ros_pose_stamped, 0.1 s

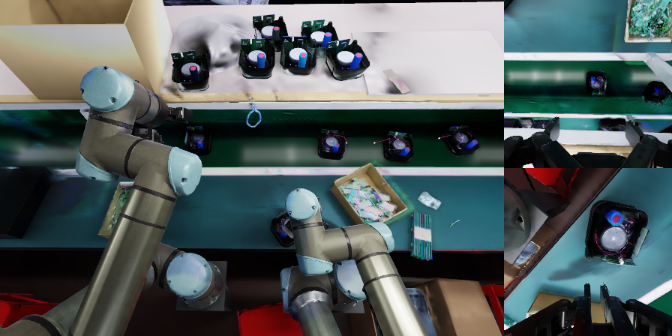R 201 -144 157, 26 -26 -93, 72 69 1, 15. L 373 282 447, 52 -3 -86, 3 100 -2, 88. Camera -126 37 1038, 50 2 -86, 2 -100 -2
right_pose: {position: {x: 0.2015, y: -0.1436, z: 0.1566}, orientation: {x: 0.386, y: 0.903, z: -0.068, w: 0.175}}
right_gripper: {position: 0.0154}
left_pose: {position: {x: 0.3733, y: 0.2822, z: 0.4472}, orientation: {x: 0.013, y: 0.963, z: -0.013, w: 0.268}}
left_gripper: {position: 0.0876}

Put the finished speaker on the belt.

right_pose: {position: {x: 0.1936, y: -0.1375, z: 0.1446}, orientation: {x: 0.403, y: 0.897, z: -0.067, w: 0.171}}
right_gripper: {position: 0.0159}
left_pose: {position: {x: 0.3733, y: 0.2822, z: 0.4473}, orientation: {x: 0.013, y: 0.963, z: -0.013, w: 0.268}}
